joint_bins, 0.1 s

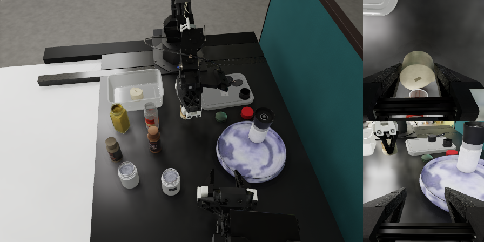R joints -12 9 75 -2 -76 -1, 64 -129 85, 17 98 -14, 98 -17 1, 58. L joints 0 6 27 -1 59 -96, -6 124 56, -1 2 -100, 9 -100 -2, 46. Camera -98 -466 815, 7 59 -81, 99 -12 0

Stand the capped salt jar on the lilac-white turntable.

134 126 132 129 128 129 255 129 131 115 128 138 130 2
